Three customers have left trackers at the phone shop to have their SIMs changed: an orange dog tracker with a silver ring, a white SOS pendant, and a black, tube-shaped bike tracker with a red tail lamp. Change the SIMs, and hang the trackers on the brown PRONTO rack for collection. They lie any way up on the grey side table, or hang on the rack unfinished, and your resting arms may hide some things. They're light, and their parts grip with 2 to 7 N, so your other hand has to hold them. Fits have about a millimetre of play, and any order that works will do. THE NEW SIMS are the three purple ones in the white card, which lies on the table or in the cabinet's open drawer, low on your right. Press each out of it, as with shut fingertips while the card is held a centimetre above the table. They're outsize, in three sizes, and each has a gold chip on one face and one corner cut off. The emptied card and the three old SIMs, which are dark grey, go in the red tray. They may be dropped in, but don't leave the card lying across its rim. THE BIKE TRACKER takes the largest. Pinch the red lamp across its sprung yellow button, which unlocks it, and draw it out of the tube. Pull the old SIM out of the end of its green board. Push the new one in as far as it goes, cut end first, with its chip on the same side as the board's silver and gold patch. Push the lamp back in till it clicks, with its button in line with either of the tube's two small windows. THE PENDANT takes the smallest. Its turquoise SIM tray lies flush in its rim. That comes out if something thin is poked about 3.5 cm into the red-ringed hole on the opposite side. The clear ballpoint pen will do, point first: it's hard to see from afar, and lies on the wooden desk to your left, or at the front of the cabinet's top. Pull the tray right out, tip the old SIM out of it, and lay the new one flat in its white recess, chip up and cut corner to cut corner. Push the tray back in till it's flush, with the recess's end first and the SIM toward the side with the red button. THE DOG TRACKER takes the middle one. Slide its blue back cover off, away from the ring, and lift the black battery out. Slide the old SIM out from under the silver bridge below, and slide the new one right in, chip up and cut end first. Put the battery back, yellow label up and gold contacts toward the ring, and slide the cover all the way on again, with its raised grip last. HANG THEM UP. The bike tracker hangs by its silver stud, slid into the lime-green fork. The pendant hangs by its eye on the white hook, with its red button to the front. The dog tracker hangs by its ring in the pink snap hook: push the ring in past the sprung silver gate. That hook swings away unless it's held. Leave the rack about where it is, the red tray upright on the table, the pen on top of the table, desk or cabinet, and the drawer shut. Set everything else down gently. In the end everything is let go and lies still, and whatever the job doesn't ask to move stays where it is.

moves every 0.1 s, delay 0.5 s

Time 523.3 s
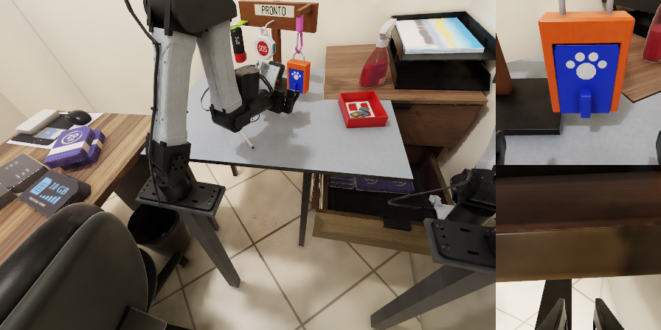C547 R609673307500600490597497475020 L519598413562520576577503436098

R492490494
R492491491
R492491491
R492491491
R492491491
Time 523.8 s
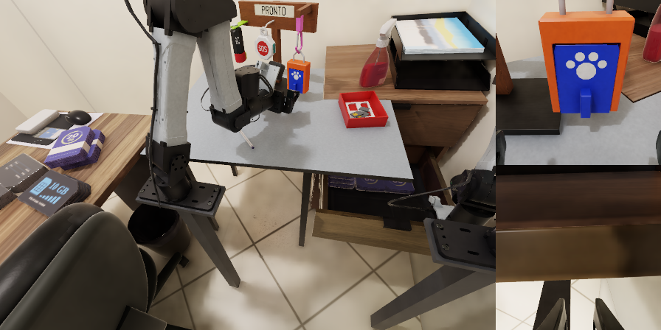C547 R609673308500600491597498475020 L519598413562520576577503436098

R494493493
R496496496
R498498498
hold
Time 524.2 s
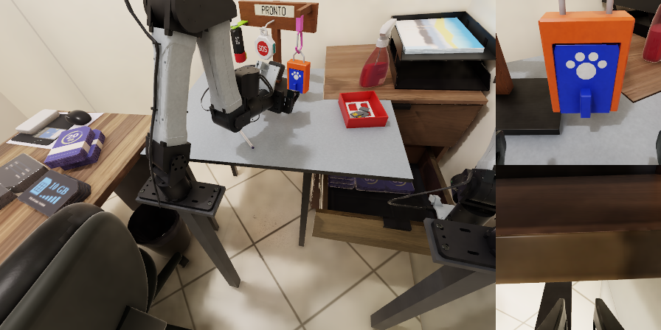C547 R608673308500600491597498475020 L519598413562520576577503436098

hold
hold
R502500509503500499500
R504500518506500498500
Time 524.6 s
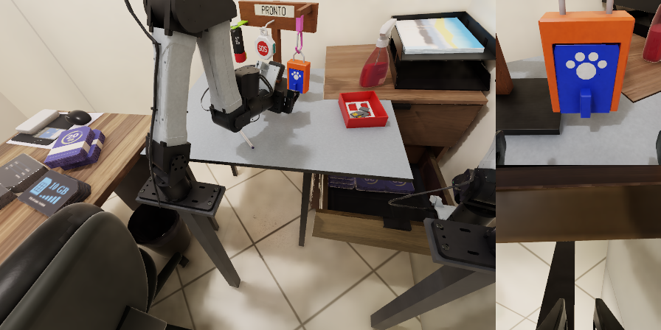C547 R607671306498599490597499475020 L519598413562520576577503436098

R506501525509500498500
R508502529510501498500
R509502531510501498500
R510503535511501497500
R512503543514501496500
R513503546515501496500
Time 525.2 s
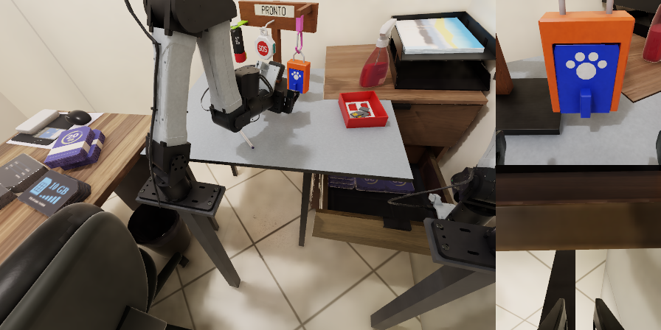C547 R607671308499600493597499477020 L519598413562520576577503436098

R512505545515501497500
R513507551517500496500
R516508561520500496500
R518508568522500495500
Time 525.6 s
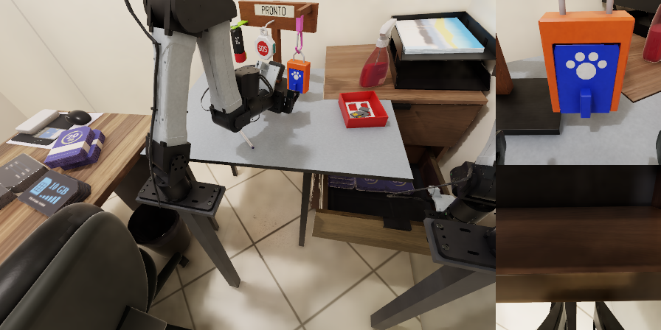C547 R609671316501600502597500477020 L519598413562520576577503436098

R515506556518500497500
R515505555518500496500
R514505553517500496500
R514506552517500496500
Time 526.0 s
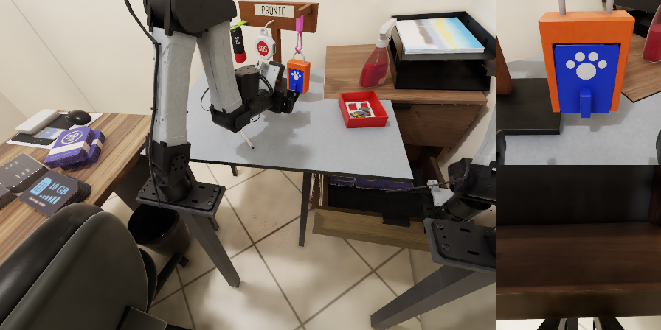C547 R610671322504599510597499476020 L519598413562520576577503436098

R515506554518501496500
R515505557519501496500
R516504560520500496500
R516502562520500496500
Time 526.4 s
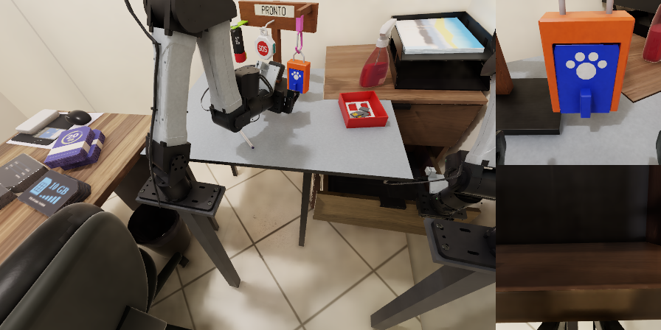C547 R615672339508595530597499476020 L519598413562520576577503436098

R517501564521500495500
R517500563521500495500
R516500562521500495500
R516500559520500495500
